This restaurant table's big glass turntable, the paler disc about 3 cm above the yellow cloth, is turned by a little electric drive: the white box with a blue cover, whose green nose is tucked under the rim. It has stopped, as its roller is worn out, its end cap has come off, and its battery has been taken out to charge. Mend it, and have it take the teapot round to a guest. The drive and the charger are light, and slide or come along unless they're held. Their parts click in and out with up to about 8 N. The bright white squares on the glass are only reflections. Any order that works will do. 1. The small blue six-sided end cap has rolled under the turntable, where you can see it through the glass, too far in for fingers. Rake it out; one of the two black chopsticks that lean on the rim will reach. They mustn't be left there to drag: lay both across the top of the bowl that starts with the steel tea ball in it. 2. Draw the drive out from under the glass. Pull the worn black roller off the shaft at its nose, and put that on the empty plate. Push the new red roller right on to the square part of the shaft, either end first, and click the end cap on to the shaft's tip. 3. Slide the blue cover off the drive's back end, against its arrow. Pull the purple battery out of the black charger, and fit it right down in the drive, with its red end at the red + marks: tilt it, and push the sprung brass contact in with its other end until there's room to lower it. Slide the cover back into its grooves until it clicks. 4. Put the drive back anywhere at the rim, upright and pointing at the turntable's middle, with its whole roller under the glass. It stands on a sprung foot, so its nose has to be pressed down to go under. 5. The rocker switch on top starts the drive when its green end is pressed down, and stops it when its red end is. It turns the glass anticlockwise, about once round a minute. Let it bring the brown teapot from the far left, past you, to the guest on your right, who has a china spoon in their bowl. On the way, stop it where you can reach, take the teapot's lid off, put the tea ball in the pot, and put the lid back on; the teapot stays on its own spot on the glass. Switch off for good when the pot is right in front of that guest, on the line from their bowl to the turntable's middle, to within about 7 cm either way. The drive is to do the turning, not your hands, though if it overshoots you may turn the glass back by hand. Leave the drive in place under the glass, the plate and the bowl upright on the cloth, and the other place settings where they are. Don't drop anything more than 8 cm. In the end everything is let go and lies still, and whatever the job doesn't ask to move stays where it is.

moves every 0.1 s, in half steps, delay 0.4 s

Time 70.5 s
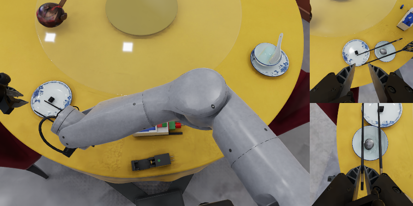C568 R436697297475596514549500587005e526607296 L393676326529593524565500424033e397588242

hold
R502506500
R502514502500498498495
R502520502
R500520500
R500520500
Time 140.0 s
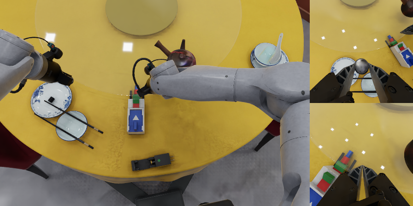C568 R495705351479591536586500551000e574611302 L427675344515595527587500451034e405581257

R452504497
R456504498
R458504500
R458506500
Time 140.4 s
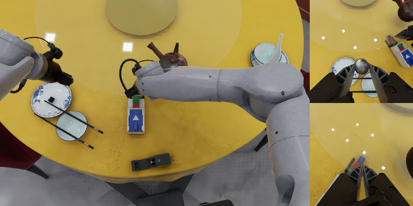C568 R484705351479591536586500551000e565613302 L427675344515595527587500451034e405581257

R464504501
R472504500
R480504501
R482504499
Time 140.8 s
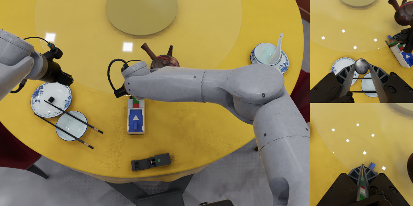C568 R475705351479591536586500552000e557614302 L427675344515595527587500451034e405581257

R490504499
R498506498
R502506498
R502504498
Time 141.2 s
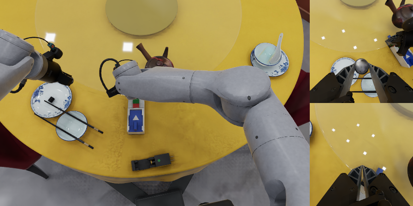C568 R470705351479591536586500552000e551615301 L427675344515595527587500451034e405581257

R502504498
R502506498
R504506499
R504504499
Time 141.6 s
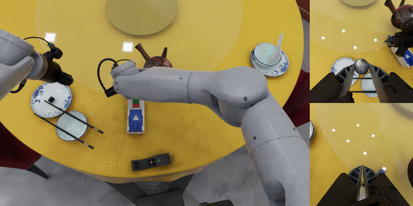C568 R469705351479591536586500552000e550615301 L427675344515595527587500451034e405581257

R504504499
R504506499
R504506499
R504504499
R504504499
R504488499
R504470499
R509434505
R514406516
R521398525505502505500
R525402526505502505500
R538420528504500503540
R548434531504500503540
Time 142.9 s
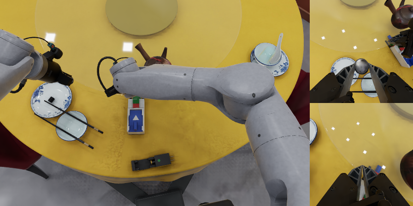C568 R471696350480592534586499552000e555611303 L427675344515595527587500451034e405581257

R566456536504502503531
R573472539504502503512
R583484542
R585488542
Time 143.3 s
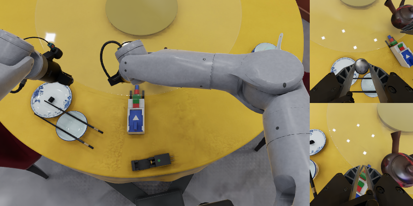C568 R477683353479591535585500552020e563605305 L427675344515595527587500451034e405581257

R581488540
R575488537
R554488530
R537488523
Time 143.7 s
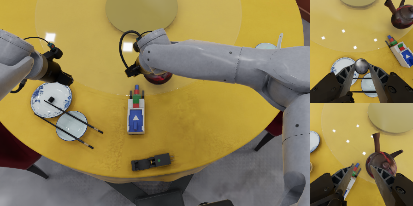C568 R492679358478591535585500552041e575601304 L427675344515595527587500451034e405581257

R516488514
R507490509
R499490508
R497490508
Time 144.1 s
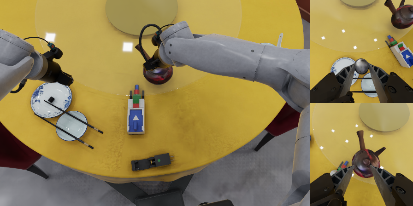C568 R504679363478591535586500552041e583600302 L427675344515595527587500451034e405581257

R497490508
R499490508
R499492506
R497494504
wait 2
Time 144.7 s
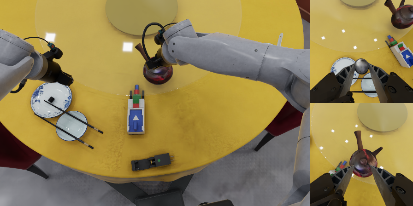C568 R506679364479591536586500551041e585599301 L427675344515595527587500451034e405581257

hold
hold
R501514506
R501528510
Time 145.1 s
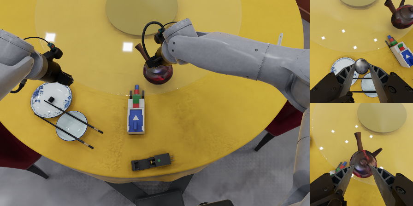C568 R506678365478591536586500551041e584599301 L427675344515595527587500451034e405581257

R497538510
R493540507
R493534507
R493530503
R496518501
R496510497
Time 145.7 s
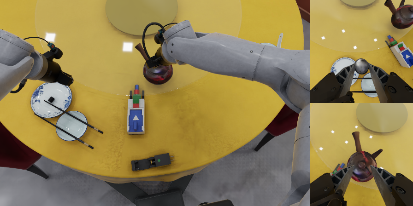C568 R505683368478590537586500551041e582601302 L427675344515595527587500451034e405581257

R498504498
R501504496
R501504496
R500504498
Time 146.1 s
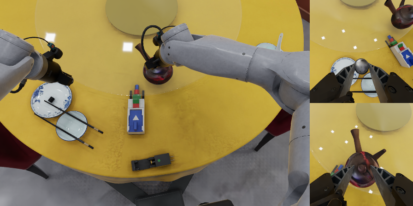C568 R505686369478590537586500551041e580603302 L427675344515595527587500451034e405581257

hold
hold
hold
hold
R500500500500500500466
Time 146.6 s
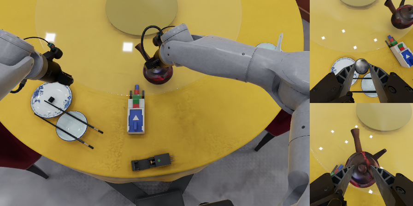C568 R505687369478591537586500551042e580603302 L427675344515595527587500451034e405581257

R500500500500500500466
R500500500500500500479
R500500500500500500486
R500500500500500500486
R500500500500500500486
R500490500
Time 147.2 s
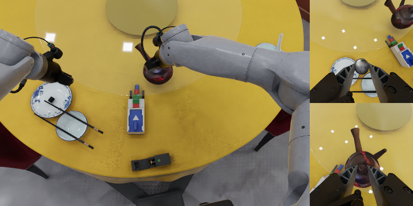C568 R505687369478591536586500551023e580603302 L427675344515595527587500451034e405581257

R500478500
R500464500
R499456504
R510456499
R521460495 Le507484507
R566474475 Le507482507
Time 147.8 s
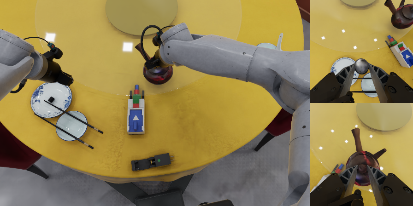C568 R505685368479591536586500551023e580602302 L427675344515595527587500451034e405581257

R607486457e601468456 L498498502
R632494450e614468440 L511500506
R636490451 L523502507
R620490455 L553506514
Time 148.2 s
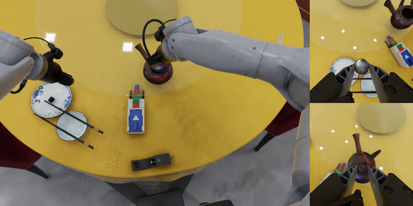C568 R507678366478591536585500552022e586598301 L428675343515595527587499452034e406580257

R609494459 L574508519
R575496472 L590510521e540490544
R549496483 L594510524e546490547
R522496491 L589508525
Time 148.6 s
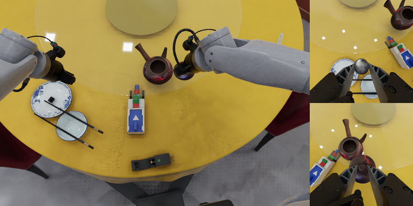C568 R531676356478591536585500552022e605594290 L430675345514595527588501452034e407580259

R508496497 L591508525
L593510526
L593510526
L591512525e568496544
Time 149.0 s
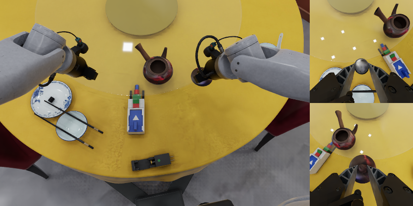C568 R544676350478591536586500551022e615593280 L450676351515595527588500452034e415581268

Re497488504 L591512525e575496543
Re497488504 L587510529
R500496502 L589508529
L591510527
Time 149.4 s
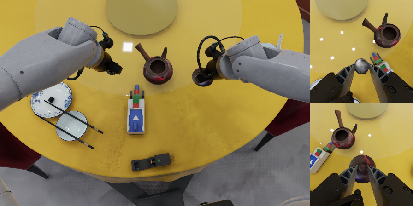C568 R544676350478591536586500551022e616592279 L470678356516595526588498452034e426583277

L591508527
L587508527
L583508526e589510517
L558506520e571502510
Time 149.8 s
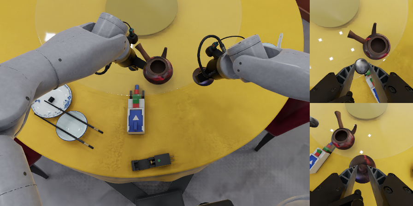C568 R545675351478590537586500551022e616591279 L485680360515595526587499451034e439585283

L532502515
L508500511
L501498506
L497498506
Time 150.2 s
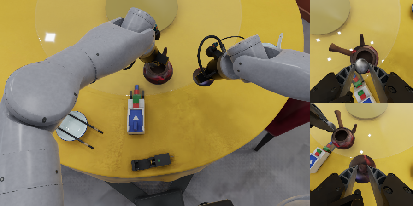C568 R545676350478591537586500551022e616591279 L504682365516595526587498451034e454589287

L497498504
L497498504
L495498503
L497496506
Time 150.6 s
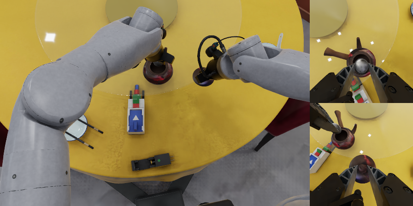C568 R545676350478591536586500551022e616591279 L506682366516595526587499451034e458590288

L499498504
hold
hold
hold
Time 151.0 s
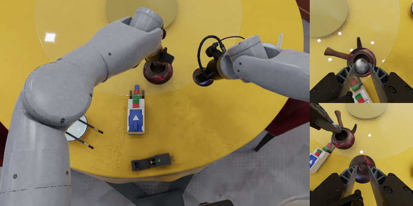C568 R545676350478591536586500551022e616591279 L505682366515595526587500451034e459590288

hold
L500510498
L502520498
L501532496
L501536494
L501534496
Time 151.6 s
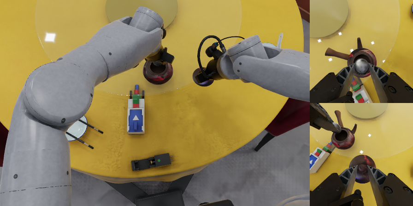C568 R545676350478591536586500551023e616591279 L505682366515595527587500451034e459590288

L501532496
L500532498
L501532496e516512500
L501520496500500500514e512502500
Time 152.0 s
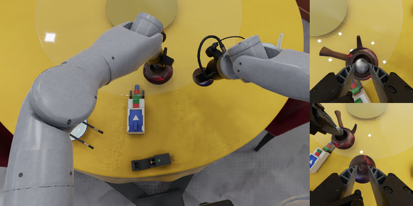C568 R545676350478591536586500551023e616591279 L505687366515595527587500451034e460593288

L496508497500502502507
hold
hold
hold
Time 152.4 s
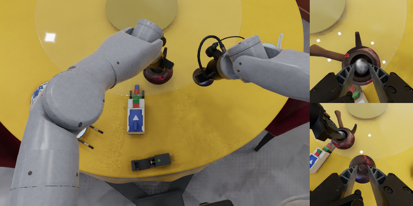C568 R545676350478591536586500551023e616591279 L506693366515595527587499452036e463596288

hold
hold
hold
hold
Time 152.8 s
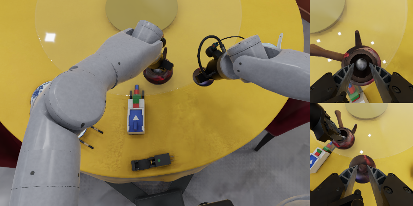C568 R545676350478591536586500551023e616591279 L506693366516595527587499451041e463595288

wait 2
L500488500
L500476500
L500452502
L497434504
L485432492504498499540
L469440477507496497540
R489502505 L439462445509494495528
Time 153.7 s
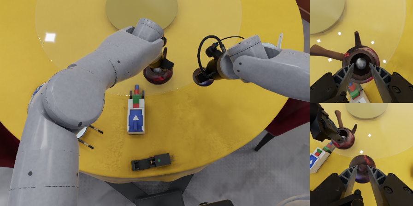C568 R545676350478591536586500551023e616591279 L506690365515595526587500451041e462593288

R478502509 L416478421513494494509e375428456
R456504522 L402488405513494492500e371440441
R437504531 L401490403513492494500
R416504536 L400490405513492494500
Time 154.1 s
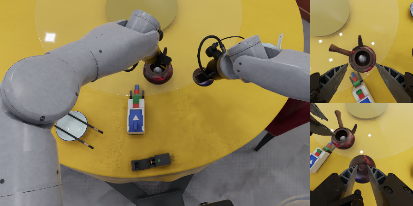C568 R544676350478591536586500551023e615591280 L501678362515594530588501452076e451582286

R407504539e422496564 L404490405513492494500
R404506539e417498561 L402490407513490492500
R407504541 L404490407513490492500
R405504541 L404490407513490492500
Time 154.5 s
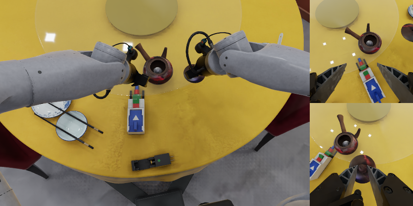C568 R533676356479591536586500550023e606591289 L480676342518589542590502457081e424570272

R404506539 L406488408513490492500e410536340
R430516526 L406488408514488490500e421564307
R455524516 L410490408514488488500
R483528508 L412488411516488488500
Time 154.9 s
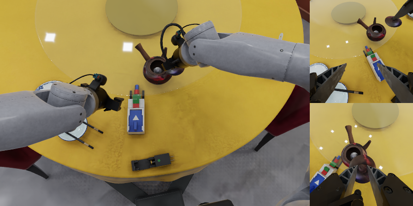C568 R517677363478591536586500551023e593592298 L463674326519584551592503461081e406570252

R496526501 L419482418518486484500e590728214
R502518500 L379484400520478489500e630640242
R502508500 L346496375515474492500e641550280
L358502375511478494500e621490344
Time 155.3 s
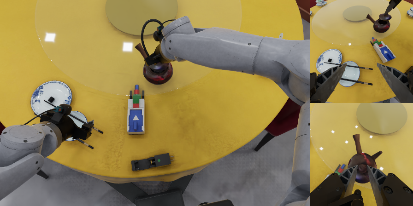C568 R504680368478590536586500551023e580594303 L444673308520579559593504463081e395584213

L382498394511484495500
L403496413511486495500
L414496423511488495500
L439498447507492497500
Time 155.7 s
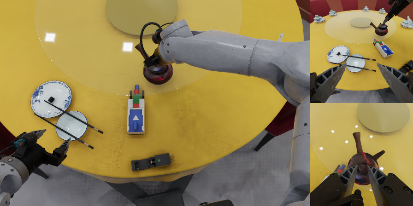C568 R504683368478591536586500551023e579596304 L426669291522568570595501470081e412608171

L456500465502494500500
L482496485
L493498495
hold
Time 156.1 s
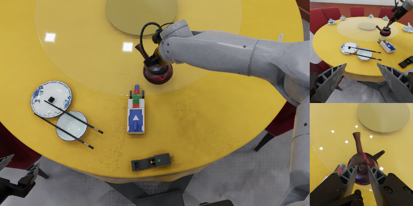C568 R504683368478591536586500551023e579596304 L408668275519561577597499476081e426605158

hold
R502506500
R502510500
R500514498
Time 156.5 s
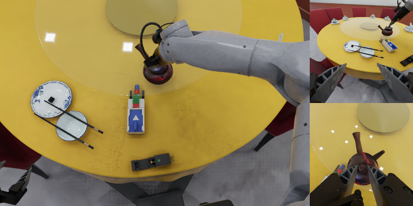C568 R504683368478591536586500551023e579596304 L405668272518560578597499478081e427604157

R498514498
R498514498
R500514498
R500508498500500500520
R500504498500500500520
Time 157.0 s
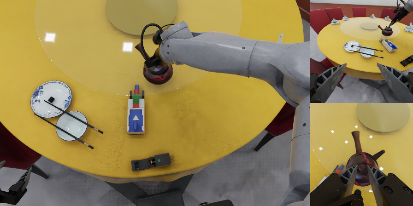C568 R504685369478590537586500551023e579597304 L405668272518560578598499478081e428604157

R498500500500500500515
hold
hold
hold
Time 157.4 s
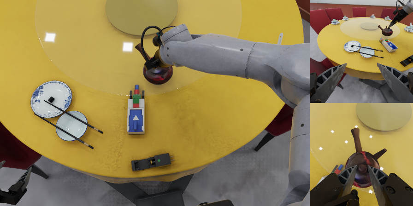C568 R504687369478590537586500551039e578598304 L405668272518560578598499478081e428604157

hold
R505480491
R510460483
R493458465500504500460
R473468448500508500460
R444488427498510502473
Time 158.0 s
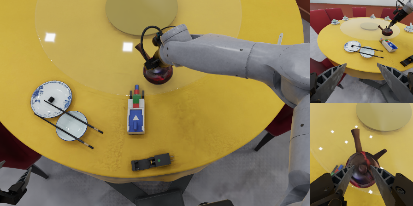C568 R504686368479591537586500551041e578597304 L405668272518560578598499478081e428604157

R432502422498512502493
R429516419498510500500
R434524424498508500500
R446538438498504500500
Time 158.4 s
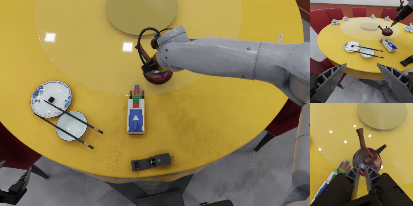C568 R501680359482591538590499545000e579596303 L405668272518560578598499478081e428604157

R459550450498502500500
R473560462
R481566467
R487560476
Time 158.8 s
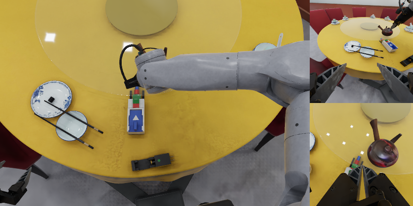C568 R489684345484591538593500538000e572600305 L405668272518560578598499478081e428604157

R490552482
R495540491
R499534496
R500518498
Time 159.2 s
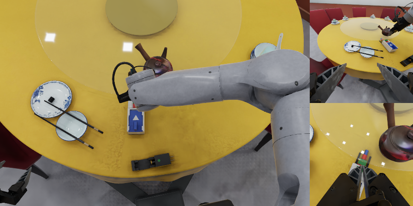C568 R485695339485591538593500537000e567605305 L405668272518560578598499478081e428604157

R501510494
R501492494
R501480494
R500476484
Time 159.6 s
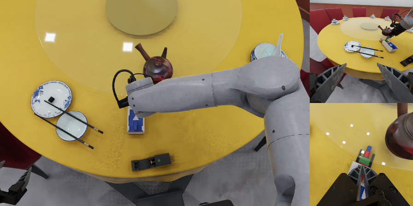C568 R484702338485591539593500537000e564609304 L405668272518560578598499478081e428604157

R499476478
R498490469
R500498472
R502500484
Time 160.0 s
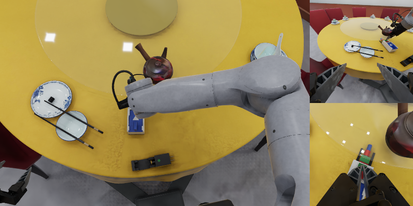C568 R484700337485591538593499538000e564608304 L405668272518560578598499478081e428604157

R503502496
hold
hold
hold
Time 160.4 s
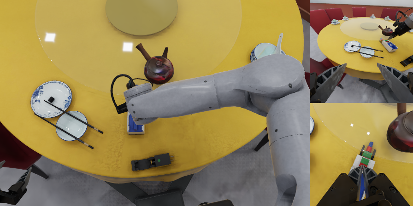C568 R483698331485591538593500538000e565608304 L405668272518560578598499478081e428604157

hold
hold
hold
hold
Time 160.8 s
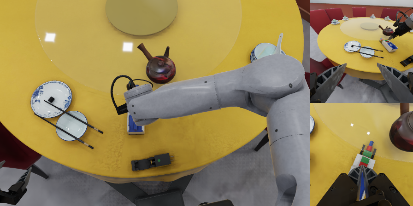C568 R484698331485591538593500538000e566608304 L405668272518560578598499478081e428604157

hold
hold
hold
hold
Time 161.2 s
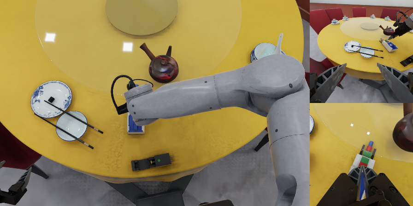C568 R484698331485591538593500538000e566608304 L405668272518560578598499478081e428604157

hold
hold
hold
hold
